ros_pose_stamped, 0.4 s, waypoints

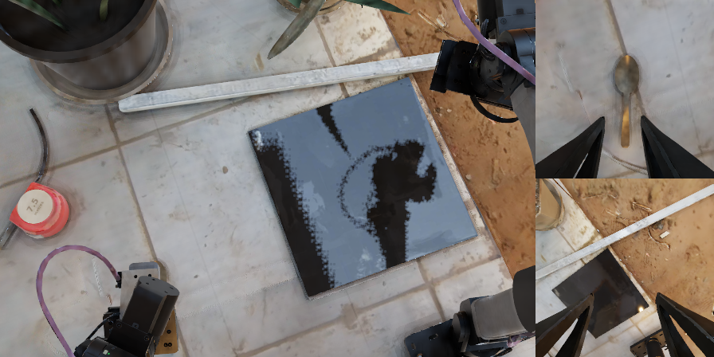R 331 -406 221, 23 -15 -96, -59 -81 -1, 78. L 204 147 39, 32 -9 -94, -28 -96 -1, 44. Camera 94 -8 1103, 23 -9 -97, -35 -94 0
right_pose: {position: {x: 0.3314, y: -0.4056, z: 0.2212}, orientation: {x: 0.941, y: -0.306, z: 0.136, w: 0.037}}
right_gripper: {position: 0.0782}
left_pose: {position: {x: 0.2043, y: 0.1468, z: 0.0395}, orientation: {x: 0.975, y: -0.140, z: 0.169, w: 0.021}}
left_gripper: {position: 0.0444}

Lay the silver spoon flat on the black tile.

right_pose: {position: {x: 0.3314, y: -0.4055, z: 0.2212}, orientation: {x: 0.942, y: -0.306, z: 0.136, w: 0.037}}
right_gripper: {position: 0.0781}
left_pose: {position: {x: 0.2082, y: 0.1472, z: 0.0089}, orientation: {x: 0.974, y: -0.147, z: 0.169, w: 0.023}}
left_gripper: {position: 0.0449}
